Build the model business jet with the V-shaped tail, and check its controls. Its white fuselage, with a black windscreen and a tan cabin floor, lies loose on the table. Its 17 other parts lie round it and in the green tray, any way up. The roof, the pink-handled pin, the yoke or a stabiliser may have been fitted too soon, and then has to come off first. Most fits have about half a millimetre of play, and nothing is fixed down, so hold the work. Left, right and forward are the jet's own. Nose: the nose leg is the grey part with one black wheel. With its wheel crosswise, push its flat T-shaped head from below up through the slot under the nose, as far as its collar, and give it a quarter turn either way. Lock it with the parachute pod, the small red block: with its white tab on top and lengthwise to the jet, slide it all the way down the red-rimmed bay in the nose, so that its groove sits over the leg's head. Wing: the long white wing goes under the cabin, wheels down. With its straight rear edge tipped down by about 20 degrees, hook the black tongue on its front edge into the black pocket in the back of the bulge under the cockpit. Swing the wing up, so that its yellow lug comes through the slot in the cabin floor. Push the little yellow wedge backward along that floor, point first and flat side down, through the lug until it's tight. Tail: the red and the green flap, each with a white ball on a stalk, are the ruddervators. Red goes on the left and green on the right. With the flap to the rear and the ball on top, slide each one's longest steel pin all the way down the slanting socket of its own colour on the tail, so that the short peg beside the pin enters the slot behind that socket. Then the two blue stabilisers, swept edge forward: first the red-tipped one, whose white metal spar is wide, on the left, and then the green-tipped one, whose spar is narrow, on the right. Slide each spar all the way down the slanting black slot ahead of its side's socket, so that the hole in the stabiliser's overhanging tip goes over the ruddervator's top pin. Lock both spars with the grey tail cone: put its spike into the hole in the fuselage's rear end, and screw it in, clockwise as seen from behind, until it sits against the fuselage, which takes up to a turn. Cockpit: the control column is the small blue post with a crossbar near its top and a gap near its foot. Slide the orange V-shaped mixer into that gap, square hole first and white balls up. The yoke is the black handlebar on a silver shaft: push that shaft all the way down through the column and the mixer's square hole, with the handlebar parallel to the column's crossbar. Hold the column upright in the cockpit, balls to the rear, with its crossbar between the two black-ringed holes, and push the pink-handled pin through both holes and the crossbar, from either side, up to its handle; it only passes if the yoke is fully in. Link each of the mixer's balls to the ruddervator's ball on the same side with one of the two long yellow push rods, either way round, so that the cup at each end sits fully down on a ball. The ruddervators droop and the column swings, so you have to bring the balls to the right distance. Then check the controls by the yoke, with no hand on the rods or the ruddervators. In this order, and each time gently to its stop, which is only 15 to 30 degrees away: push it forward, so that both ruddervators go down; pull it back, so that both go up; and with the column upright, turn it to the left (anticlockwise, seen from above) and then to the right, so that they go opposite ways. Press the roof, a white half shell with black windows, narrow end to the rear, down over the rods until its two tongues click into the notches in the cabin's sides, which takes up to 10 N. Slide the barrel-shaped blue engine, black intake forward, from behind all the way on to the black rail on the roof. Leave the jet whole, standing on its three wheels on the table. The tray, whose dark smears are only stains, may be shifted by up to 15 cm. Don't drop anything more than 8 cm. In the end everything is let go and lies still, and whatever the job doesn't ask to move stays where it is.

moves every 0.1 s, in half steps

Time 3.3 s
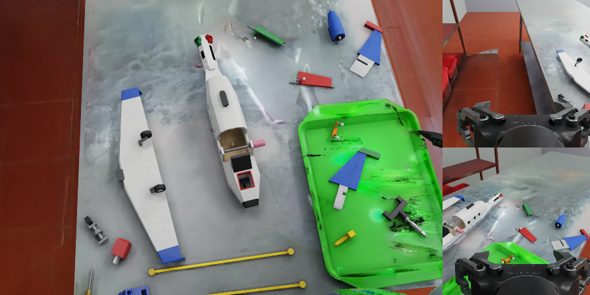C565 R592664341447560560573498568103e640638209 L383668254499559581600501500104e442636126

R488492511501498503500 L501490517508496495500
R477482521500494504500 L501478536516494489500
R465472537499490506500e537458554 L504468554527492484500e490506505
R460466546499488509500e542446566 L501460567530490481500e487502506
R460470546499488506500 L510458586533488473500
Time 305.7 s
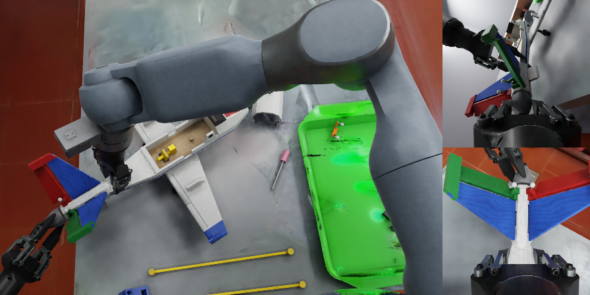C565 R438706318480597487440499580040e538603329 L412706303543517589518595474034e382615190

L500498500500500500510
L500498500500500500512
L498498499500500500505
hold
hold
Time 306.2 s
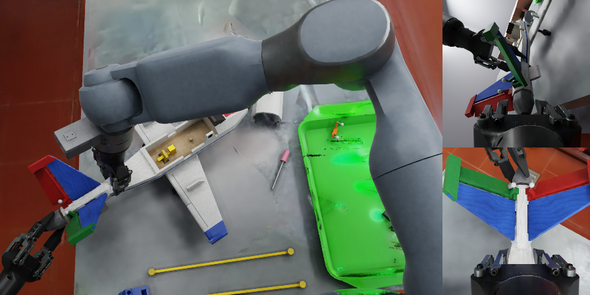C565 R438706317480597487440499580039e538603329 L412706303543517589518595474045e383615188

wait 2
L487500490500500500510
L477500481500500500510
L475502484482492491510
L483504489464486482505
L501490498454486476500
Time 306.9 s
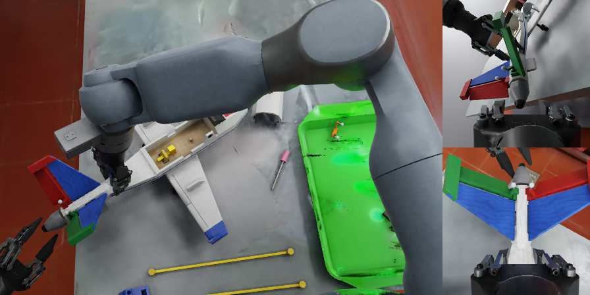C565 R438706317480597487440499580039e538603329 L406709299539530587527586458057e386615177

L508484505448486475500
L509480508441486473500e531524435
L511484505437484473500e516514470
L512484503432488472500
L512482503438492475500
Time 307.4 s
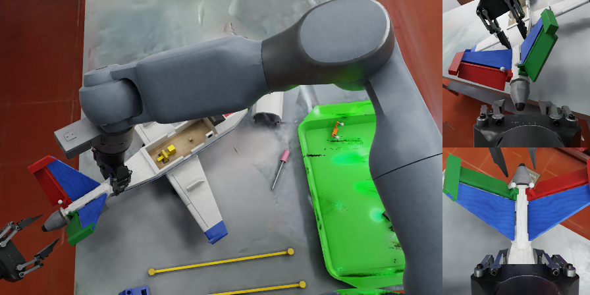C565 R438706317480597487440499580039e538603329 L408708298540565565551543426058e389616170

L501490506441494478500
L497496505441496478500
L490500505442498471500
L487500506446498466500
L477508502454496472500
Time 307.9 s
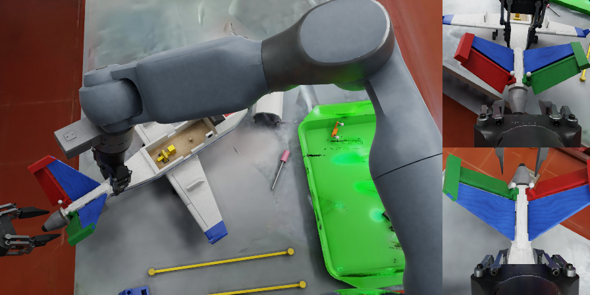C565 R438706317480597487440499580039e538603329 L411706298560575528555487417058e382607197

L479510499462498479500
L483512497475498487500
L487508502485498493500
L492506497490498496500
L497504501
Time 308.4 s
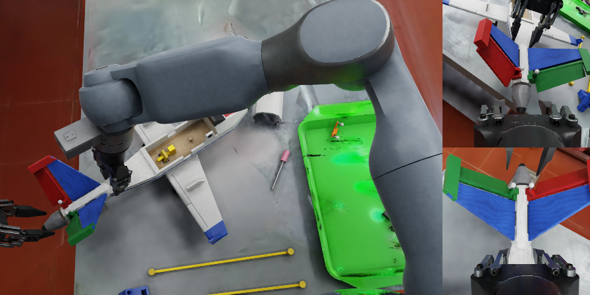C565 R438706317480597487440499580039e538603329 L409706297567573516553468422058e381606212

L498504499
L499504497
L499504497
L501504498
L501504498
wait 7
L508500505500500500491
L517500511503500499491
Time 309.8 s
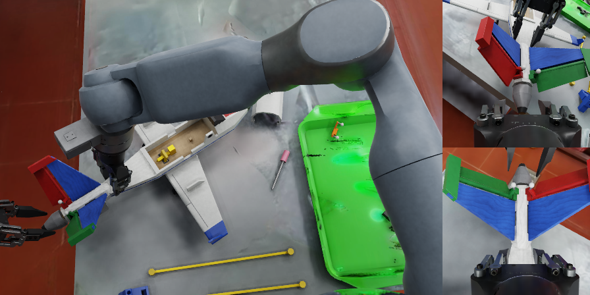C565 R438706317480597487440499580039e538603329 L409707298567573516554468422053e381606212

L520500513503502499490
L519500512500502500494
L511498509500502500495
L505498503
hold
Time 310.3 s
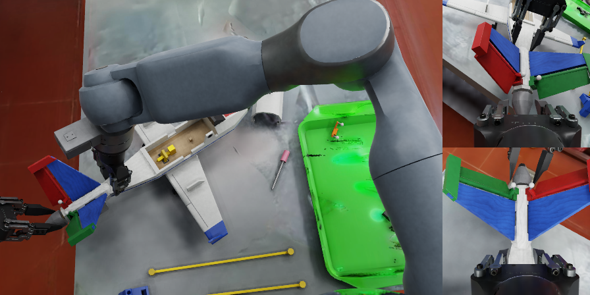C565 R438706317480597487440499580039e538603329 L412707300567573515553468422044e382606214

hold
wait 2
L500498500500500500495
L500500500500500500495
hold
hold
